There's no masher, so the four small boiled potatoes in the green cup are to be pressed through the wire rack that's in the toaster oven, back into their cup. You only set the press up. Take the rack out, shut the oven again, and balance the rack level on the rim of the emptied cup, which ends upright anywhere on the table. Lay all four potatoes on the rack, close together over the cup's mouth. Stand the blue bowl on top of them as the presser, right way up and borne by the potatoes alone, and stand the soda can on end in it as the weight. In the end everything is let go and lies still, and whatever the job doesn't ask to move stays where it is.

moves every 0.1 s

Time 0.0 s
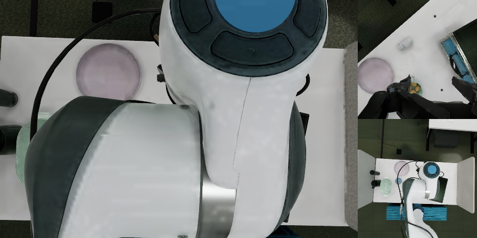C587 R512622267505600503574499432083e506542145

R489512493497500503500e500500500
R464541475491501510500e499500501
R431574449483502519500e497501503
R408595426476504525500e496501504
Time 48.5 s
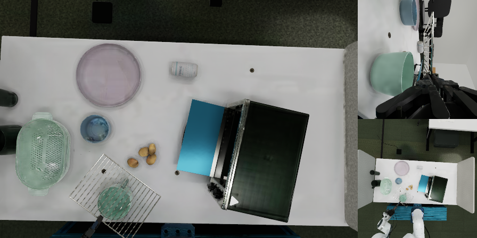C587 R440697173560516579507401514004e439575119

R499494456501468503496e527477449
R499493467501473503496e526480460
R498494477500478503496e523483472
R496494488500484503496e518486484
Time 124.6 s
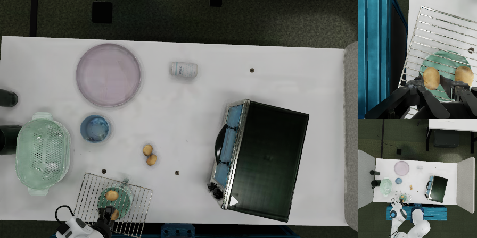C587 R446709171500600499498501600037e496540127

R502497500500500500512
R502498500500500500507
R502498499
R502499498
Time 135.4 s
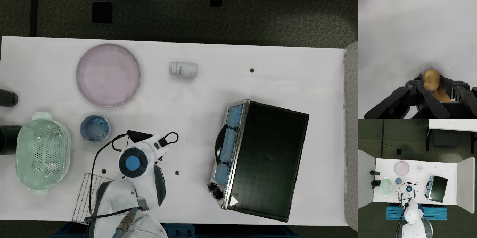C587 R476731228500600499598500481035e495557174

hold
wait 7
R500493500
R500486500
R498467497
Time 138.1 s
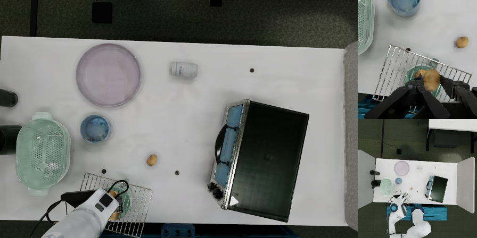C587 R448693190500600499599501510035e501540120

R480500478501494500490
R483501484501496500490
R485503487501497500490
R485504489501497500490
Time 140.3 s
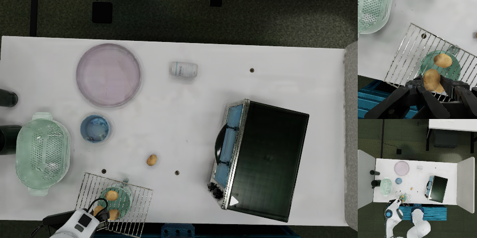C587 R437697178500600499598500520035e499540120

R500499502
R502499502
R503498502
R503499502
R503499502
R503499502
R503499502
R503499502
R503499501
R503499501
R503499501
R502499500
R502508500501498500490
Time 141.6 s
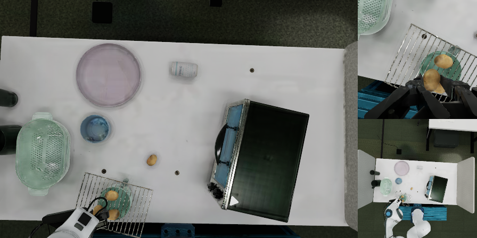C587 R437697178500600499598500520035e498540121

R502516500
R501522500
R500526499
R499526498
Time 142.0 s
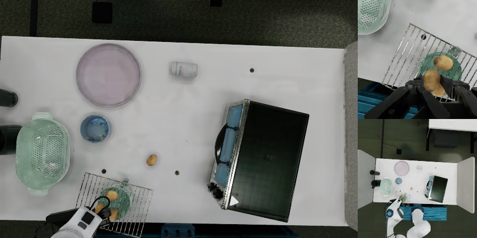C587 R438700179500600501598500521035e497540123

R498522498
R497519498
R496516498
R495515498
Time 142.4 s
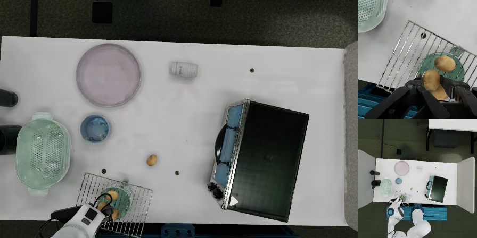C587 R439705179500600500598500521035e494540129

R495515498
R495515498
R495513498
R495510498
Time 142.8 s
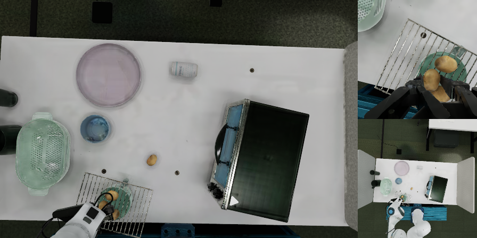C587 R439708179500600500598500521035e492541131

R495508498
R495506498
R494505498
R494505498
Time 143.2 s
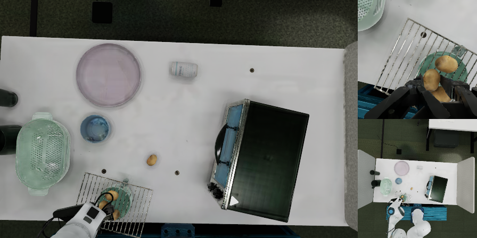C587 R439708179500600500598500521035e492541132

R495505498
R496504499
R498503500
hold
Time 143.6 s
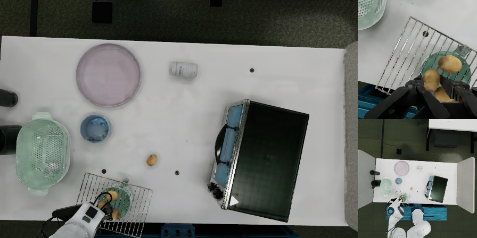C587 R437709178500600500598500521035e491541134

hold
hold
hold
hold
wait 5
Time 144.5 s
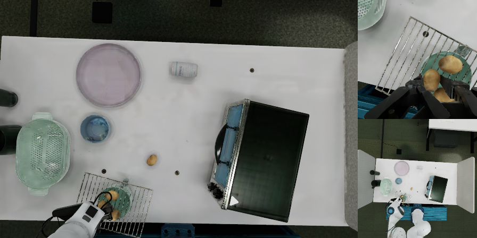C587 R437710178500600500598500521035e491541135

R501498500500499500514
R501498500500499500512
R501498500500499500512
R501498500500499500507
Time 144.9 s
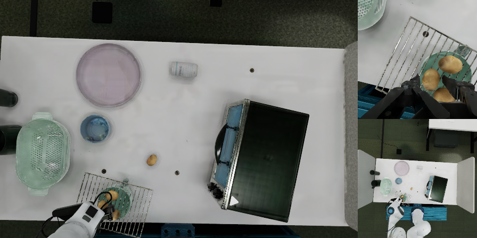C587 R437710178500600500598500521047e491541135

hold
hold
hold
hold
hold
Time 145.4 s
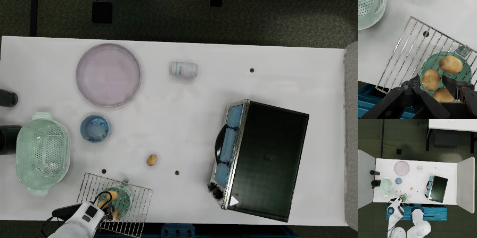C587 R437710178500600500598500522047e491541135

hold
hold
R505476504500502500500
R510455508500505500500
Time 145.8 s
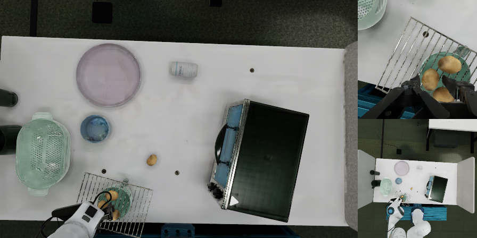C587 R438708179500600499598500522047e492541132

R519451517500510500500
R526455525501513500500
R532467528501516501500
R527483520500513501500
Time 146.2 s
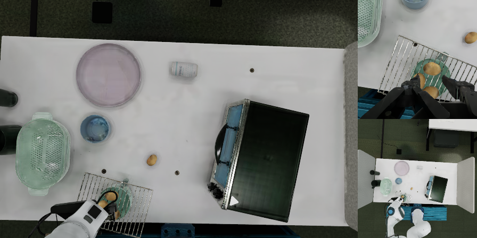C587 R444694186500600501599500511047e500540119

R529494520499515500500
R531500521499516500500
R535501526498518500500
R527501519499515500500
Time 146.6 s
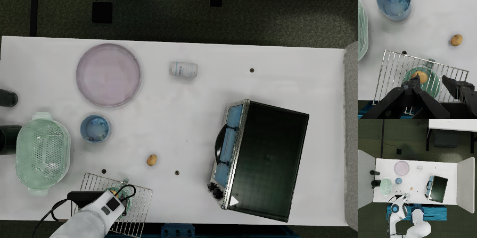C587 R453693193499600500600501497047e501540118

R528502521499516500500
R530504523499516499500
R535505528499519499500
R537512532499520499500
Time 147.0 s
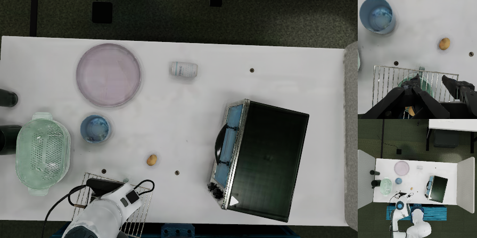C587 R460692199498600500599502485047e502540118

R537519534499519498500
R534526535499519498500
R523527528498514499500
R518536525498513499500
